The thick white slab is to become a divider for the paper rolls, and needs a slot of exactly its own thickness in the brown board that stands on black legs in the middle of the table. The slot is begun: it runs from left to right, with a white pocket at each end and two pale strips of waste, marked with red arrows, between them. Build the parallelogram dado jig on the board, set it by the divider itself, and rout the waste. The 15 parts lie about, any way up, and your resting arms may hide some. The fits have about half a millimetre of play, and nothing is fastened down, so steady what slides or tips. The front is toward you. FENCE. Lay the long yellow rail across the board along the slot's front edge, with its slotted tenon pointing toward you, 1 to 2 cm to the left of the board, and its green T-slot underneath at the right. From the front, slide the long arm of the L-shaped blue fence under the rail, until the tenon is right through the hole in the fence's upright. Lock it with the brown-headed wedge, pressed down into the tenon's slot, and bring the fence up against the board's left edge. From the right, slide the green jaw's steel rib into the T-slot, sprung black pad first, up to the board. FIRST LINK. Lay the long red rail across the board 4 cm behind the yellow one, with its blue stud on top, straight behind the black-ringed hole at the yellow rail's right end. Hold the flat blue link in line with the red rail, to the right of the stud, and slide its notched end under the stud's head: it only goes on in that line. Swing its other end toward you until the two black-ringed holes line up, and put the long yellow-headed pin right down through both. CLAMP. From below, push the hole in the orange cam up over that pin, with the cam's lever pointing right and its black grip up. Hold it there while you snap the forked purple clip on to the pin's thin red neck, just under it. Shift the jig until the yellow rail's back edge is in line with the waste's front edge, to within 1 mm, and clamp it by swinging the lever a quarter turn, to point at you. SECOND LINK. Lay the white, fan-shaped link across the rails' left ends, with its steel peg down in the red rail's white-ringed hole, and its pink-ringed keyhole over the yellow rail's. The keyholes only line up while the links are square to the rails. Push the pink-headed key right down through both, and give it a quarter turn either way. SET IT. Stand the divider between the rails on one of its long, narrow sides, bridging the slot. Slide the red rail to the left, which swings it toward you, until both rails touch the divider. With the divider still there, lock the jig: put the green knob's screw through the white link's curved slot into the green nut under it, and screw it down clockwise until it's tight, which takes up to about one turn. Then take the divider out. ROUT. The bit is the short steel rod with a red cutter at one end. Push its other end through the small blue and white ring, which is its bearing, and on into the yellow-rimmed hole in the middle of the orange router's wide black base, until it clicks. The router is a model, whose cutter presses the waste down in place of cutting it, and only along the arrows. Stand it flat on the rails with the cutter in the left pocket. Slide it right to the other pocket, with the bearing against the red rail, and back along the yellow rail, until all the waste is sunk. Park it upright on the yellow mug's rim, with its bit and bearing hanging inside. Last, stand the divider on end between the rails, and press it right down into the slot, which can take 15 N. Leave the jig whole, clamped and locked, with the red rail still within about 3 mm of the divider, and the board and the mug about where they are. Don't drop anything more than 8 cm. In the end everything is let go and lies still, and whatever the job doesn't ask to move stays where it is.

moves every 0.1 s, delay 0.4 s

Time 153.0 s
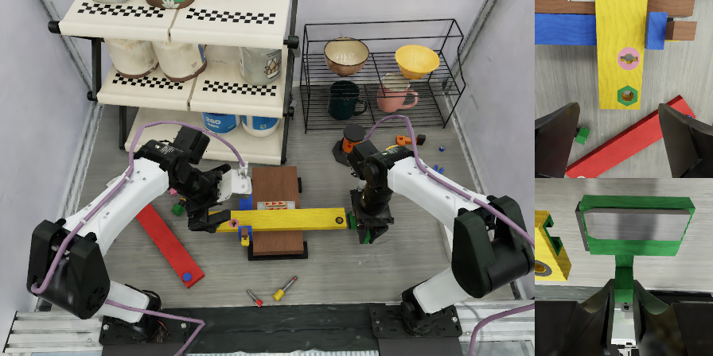C558 R557722343501600499600499506016 L469709352550587502506499400081

R500499502
R500498502
R500498502
R500499502
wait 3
L503508500
L507515499500501500500
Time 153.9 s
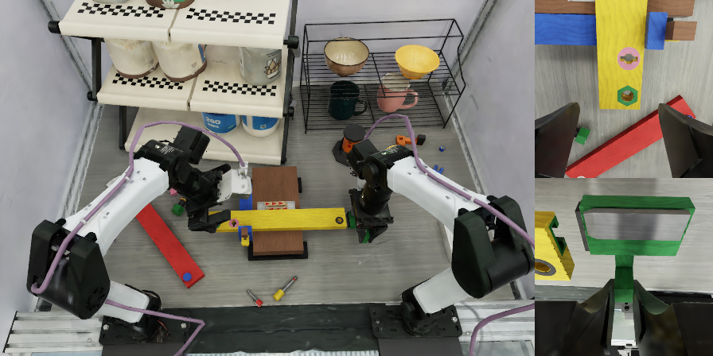C558 R556722343500600500600500506016 L469709352550587502506499400081

L511521500
L514520504
L514516508503500498500
L512514510502499498500
L511513509
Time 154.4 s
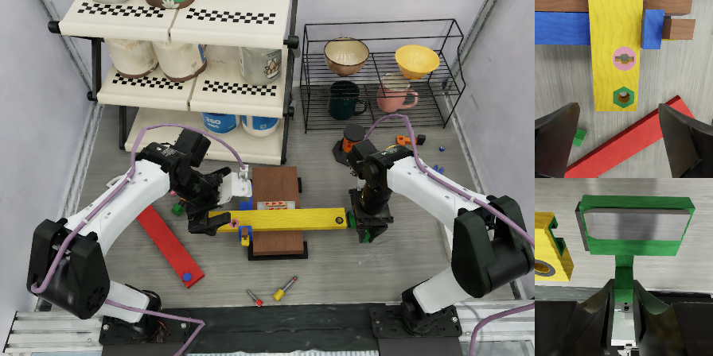C558 R556722343501600500600499506016 L470711350549587500505497400081

L511512508
L510510507
L509510506
L508510506
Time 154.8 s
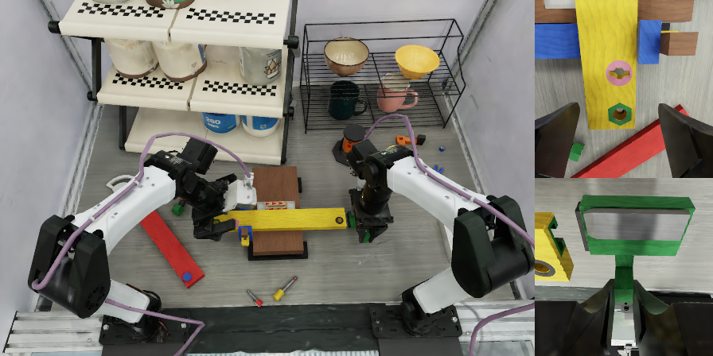C558 R556722343501600500600499506016 L472716350550587500503498400081

L509511506
L507509506
L506506506
L504504506
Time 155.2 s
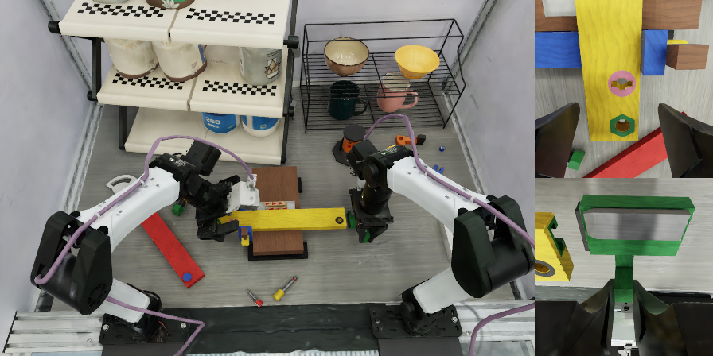C558 R556722343501600500600499506016 L474718350550586500503498400081

L504504505
L504504504
L503504504
L502504504
